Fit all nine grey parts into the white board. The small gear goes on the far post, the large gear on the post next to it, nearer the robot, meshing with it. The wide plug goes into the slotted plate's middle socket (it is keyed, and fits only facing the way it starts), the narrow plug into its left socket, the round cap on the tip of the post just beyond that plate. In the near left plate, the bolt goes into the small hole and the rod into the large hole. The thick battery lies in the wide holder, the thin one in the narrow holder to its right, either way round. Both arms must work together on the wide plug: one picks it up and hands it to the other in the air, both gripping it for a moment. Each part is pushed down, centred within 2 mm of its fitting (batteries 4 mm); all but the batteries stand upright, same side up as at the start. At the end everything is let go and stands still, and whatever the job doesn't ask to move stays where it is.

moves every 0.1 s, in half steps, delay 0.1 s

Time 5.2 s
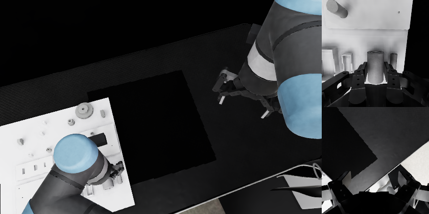C564 R549622308500600497593499463085 L462687280500600500595500533030

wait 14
L500482500
L500466500
L478438495
L456422488
L413440477501502498490
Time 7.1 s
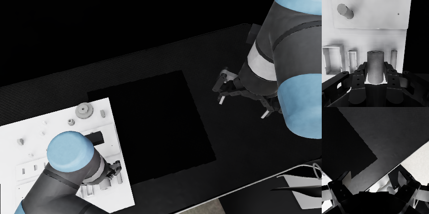C564 R549622308500600497593499463085 L460680279500600499595501533030

L386470470501504498490
L393512472
L421532479
L461538490
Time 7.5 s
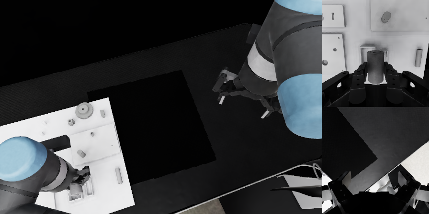C564 R549622308500600497593499463085 L442676274500600500595500531030

L483532495
L500516500
L500510500
hold
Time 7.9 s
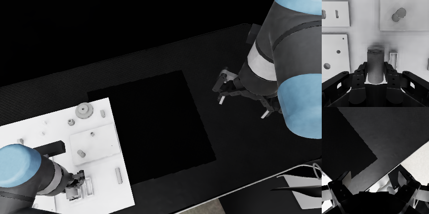C564 R549622308500600497593499463085 L438681273500600500595500531030

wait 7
L502502501
L500504500
L500504500
L500504500
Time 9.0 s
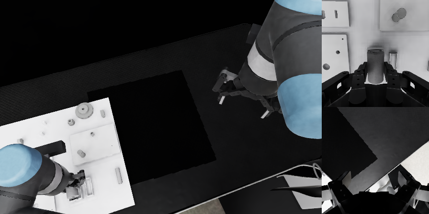C564 R549622308500600497593499463085 L438681273500600500595500531030

L501504498
L501504498
L501504498
L501504498
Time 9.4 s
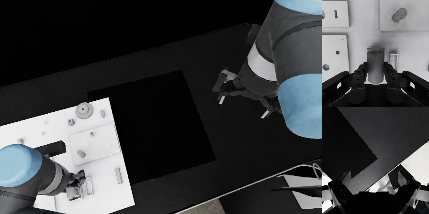C564 R549622308500600497593499463085 L438682273500600500595500531030

hold
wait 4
L500502500
hold
hold
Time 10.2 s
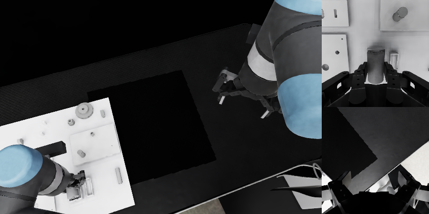C564 R549622308500600497593499463085 L438682273500600500595500531030

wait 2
L500504500
L500506500
L500508500
L500510500
L500510500
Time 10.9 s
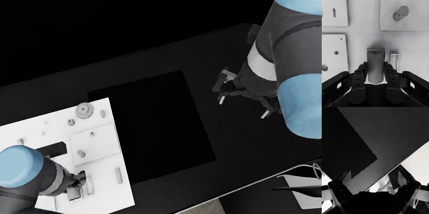C564 R549622308500600497593499463085 L438684273500600500595500531030

L500510500
L500508500
L500508500
L500506500
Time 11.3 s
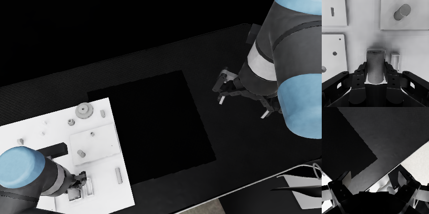C564 R549622308500600497593499463085 L438685273500600500595500531030

hold
hold
hold
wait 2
L500500500500502500514
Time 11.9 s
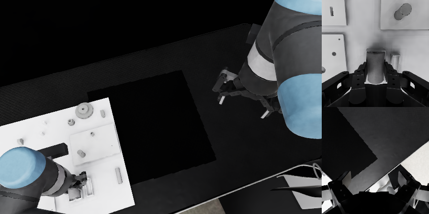C564 R549622308500600497593499463085 L438686273500600500595500531030

L500500500500502500510
L500500500500500500510
L500500500500500500506
L500484500
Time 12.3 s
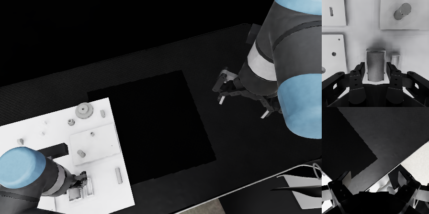C564 R549622308500600497593499463085 L438686273500600500595500531040

L500466500
L505444504
L510434507
L554460521502500501494
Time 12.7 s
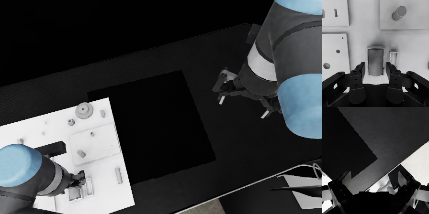C564 R549622308500600497593499463085 L439680272500600499595500530040

L595490532502500501494
L635528543502500501488
L647542547500500500493
L619544540500500500494
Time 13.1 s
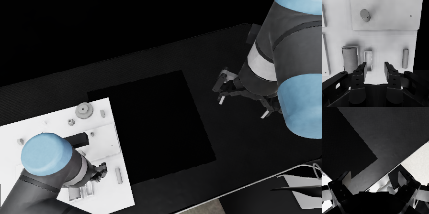C564 R549622308500600497593499463085 L456679278500600499595500530031

L587532530
L539514515
L518504508
L503498505
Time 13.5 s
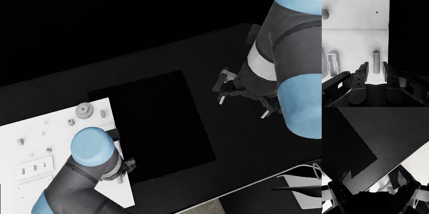C564 R549622308500600497593499463085 L470685282500600499595500530028

L501496504
L501498503
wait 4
L500510500
L500520500
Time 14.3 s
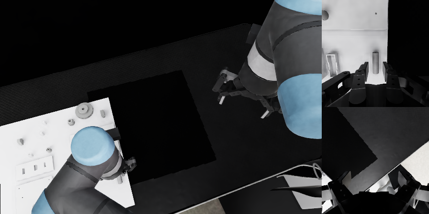C564 R549622308500600497593499463085 L471685283500600500595500530028

L500526500
L498524499
L499516497
L497510497
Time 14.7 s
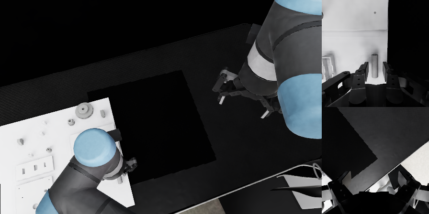C564 R549622308500600497593499463085 L471688283500600500595500530028

L497504495
L497504497
L499504496
L499504497
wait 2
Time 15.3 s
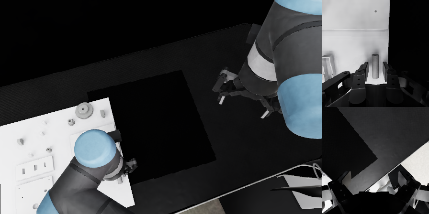C564 R549622308500600497593499463085 L471689283500600500595500530028

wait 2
L500500500500500500472
L500500500500500500472
L500500500500500500472
L500500500500500500486
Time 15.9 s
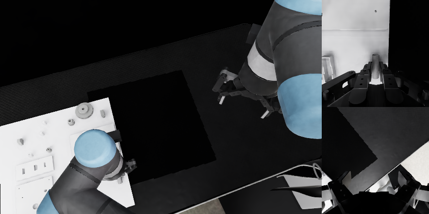C564 R549622308500600497593499463085 L471689283500600500595500530013

L500498500500500500487
L500498500500500500487
L501496498500500500487
hold
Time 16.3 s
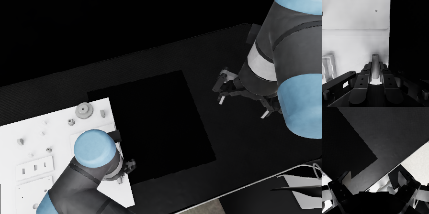C564 R549622308500600497593499463085 L471689283500600499595500530013

hold
L499480502
L499464502
L479440493
L459428485
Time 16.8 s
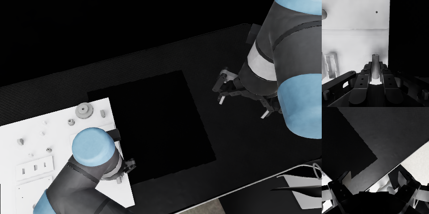C564 R549622308500600497593499463085 L470685282500600499595500530013

L419446472
L394476464503498499490
L400516466
L424534474
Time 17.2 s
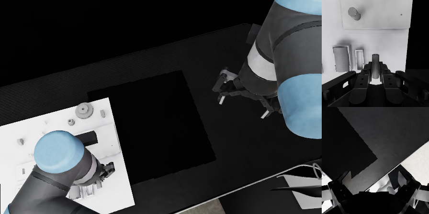C564 R549622308500600497593499463085 L458678278500600499595500530013

L464538489
L485530495
L500516500
L499508497
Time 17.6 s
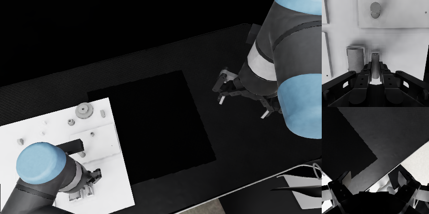C564 R549622308500600497593499463085 L448684275500600500595500531013

L501500498
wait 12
L499502502
L501504503
L499508502
L500508500
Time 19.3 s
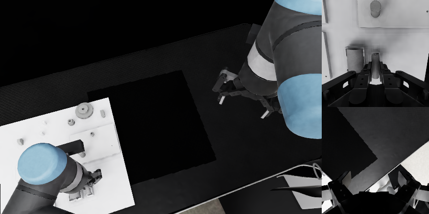C564 R549622308500600497593499463085 L449685275500600500595500531013

L498508499
L498506499
L498506499
L499506497
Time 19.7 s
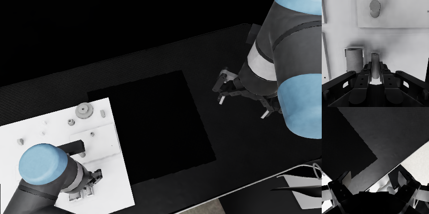C564 R549622308500600497593499463085 L449685275500600500595499531013

L499504497
L499504497
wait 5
L500502500
hold
hold
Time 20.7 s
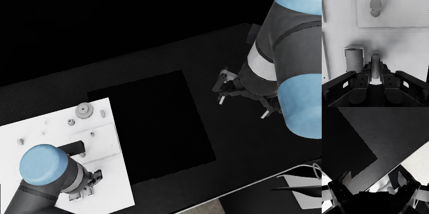C564 R549622308500600497593499463085 L449686275500600500595500531013

hold
hold
L500502500
hold
L500504500
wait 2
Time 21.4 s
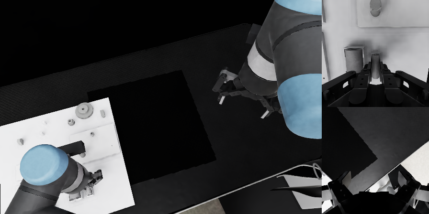C564 R549622308500600497593499463085 L449687275500600500595500531013

hold
hold
hold
L500502500500500500514
L500502500500500500506
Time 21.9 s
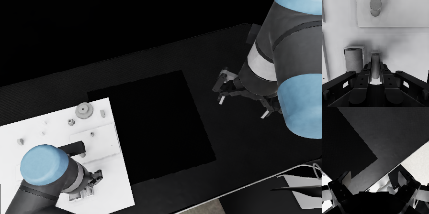C564 R549622308500600497593499463085 L449687275500600500595500531013

L500502500500500500506
hold
L500482515
L499464529
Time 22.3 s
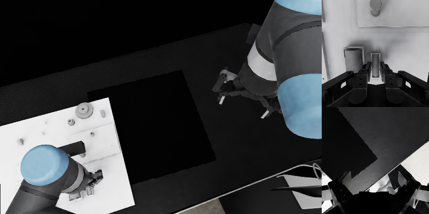C564 R549622308500600497593499463085 L448687275500600500595500531019

L497434568
L494416597
L493428628
L493454634
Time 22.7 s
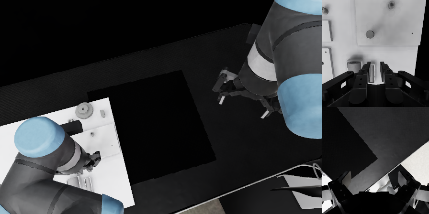C564 R549622308500600497593499463085 L448675288500600500595500531019

L494494632500500500505
L495516622500502500505
L495540589500502500507
L496546560
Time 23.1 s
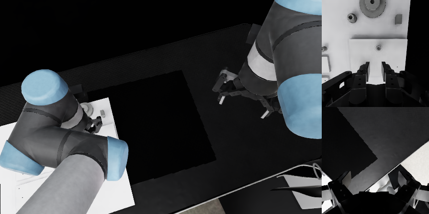C564 R549622308500600497593499463085 L447675310500600500595500530023

L498538527
L500528513
L499512504
L499506502
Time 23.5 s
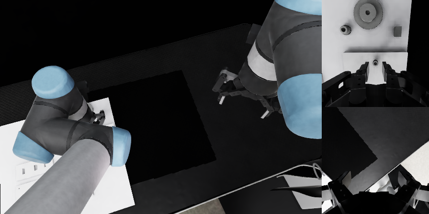C564 R549622308500600497593499463085 L447681316500600500595500530025

hold
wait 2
L499510502
L499522502
L500528500
